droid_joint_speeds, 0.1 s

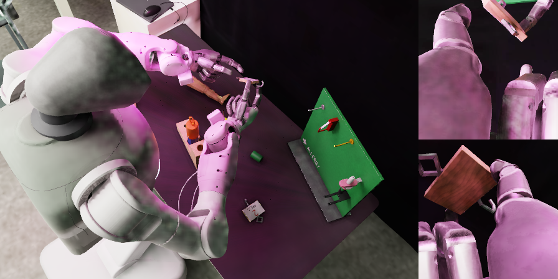R joints 33 -26 40 87 2 -14 22, 557 -51 280, 50 51 70, -73 -19 66, 63, tips -56 -60 201, -54 -137 201, -26 -78 97, -6 -81 91, 13 -87 80. L joints 66 -45 14 96 -20 -24 -16, 540 12 281, 17 -98 -9, 73 19 -66, 83, tips -61 52 195, -64 151 194, -28 80 95, -8 83 91, 11 89 81. Camera -20 -527 1156, 33 39 -86, 77 -64 0

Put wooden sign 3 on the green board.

[0.00, 0.00, 0.00, 0.00, 0.00, 0.00, 0.00, 0.78, 0.000, 0.000, 0.000, 0.000, 0.000, 0.000, 0.000, 0.000, 0.000, 0.000, 0.000, 0.000, 0.000, 0.000, 0.000, 0.08, 0.12, -0.04, -0.08, -0.02, 0.03, -0.12, 0.10, 0.000, 0.000, 0.000, 0.000, 0.000, 0.000, 0.000, 0.000, 0.000, 0.000, 0.000, 0.000, 0.000, 0.000, 0.000]
